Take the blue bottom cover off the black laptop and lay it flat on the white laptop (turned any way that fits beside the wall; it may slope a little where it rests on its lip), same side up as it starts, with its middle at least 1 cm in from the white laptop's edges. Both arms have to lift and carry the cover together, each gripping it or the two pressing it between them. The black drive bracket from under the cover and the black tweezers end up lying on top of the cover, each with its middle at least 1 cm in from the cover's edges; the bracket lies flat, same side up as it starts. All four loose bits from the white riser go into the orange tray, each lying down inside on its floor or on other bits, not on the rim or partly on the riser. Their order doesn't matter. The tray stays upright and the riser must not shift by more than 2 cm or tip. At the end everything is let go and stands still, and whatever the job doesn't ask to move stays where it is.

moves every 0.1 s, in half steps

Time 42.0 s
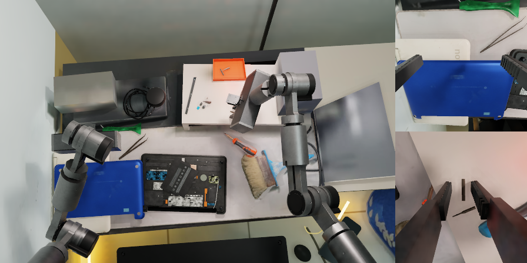C575 R522812348476597509533499595024e557751275 L423801317494599511600505506092e412769258

R498506501
hold
R500504500
R500504500
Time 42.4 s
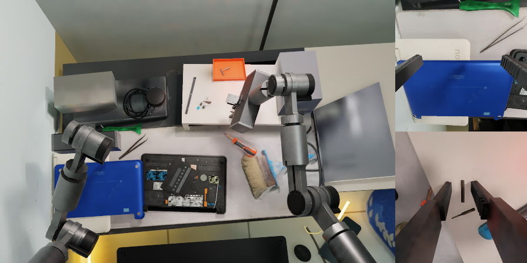C575 R522813348476597509533499595024e557751275 L423801317494599511600505506092e412769258

hold
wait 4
R500500500500500500476
R500500500500500500476
R500500500500500500487
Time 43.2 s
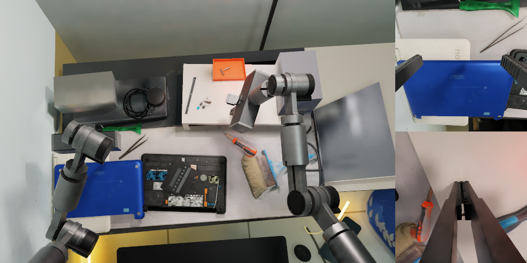C575 R521813348476597509533499595003e557751275 L423801317494599511600505506092e412769258

hold
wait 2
R502492499
R506484498
R506456498
